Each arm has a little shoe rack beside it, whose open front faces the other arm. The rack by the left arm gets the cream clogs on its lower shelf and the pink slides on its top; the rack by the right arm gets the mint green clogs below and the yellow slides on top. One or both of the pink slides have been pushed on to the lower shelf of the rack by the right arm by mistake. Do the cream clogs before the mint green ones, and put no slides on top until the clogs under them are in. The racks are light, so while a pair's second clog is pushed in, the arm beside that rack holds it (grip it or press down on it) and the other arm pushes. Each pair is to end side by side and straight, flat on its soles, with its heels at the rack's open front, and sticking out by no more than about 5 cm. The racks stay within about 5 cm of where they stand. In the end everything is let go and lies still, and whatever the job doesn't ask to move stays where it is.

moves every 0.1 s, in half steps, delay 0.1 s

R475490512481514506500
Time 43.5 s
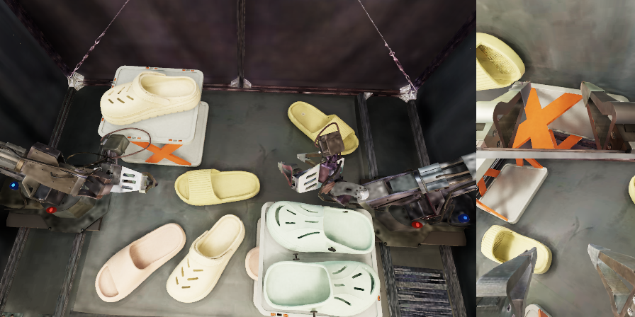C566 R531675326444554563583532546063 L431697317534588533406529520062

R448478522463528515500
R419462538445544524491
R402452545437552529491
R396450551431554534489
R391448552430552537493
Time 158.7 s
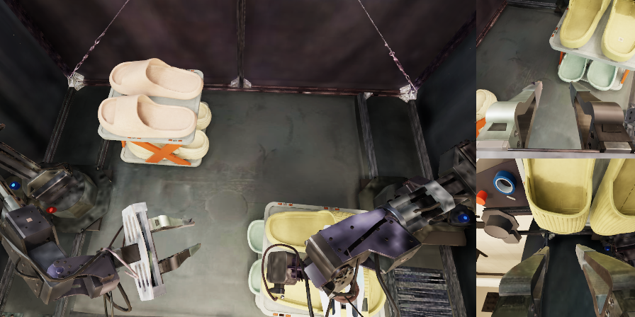C566 R549641249543589486512509599033 L478639271566566535532516407033

done
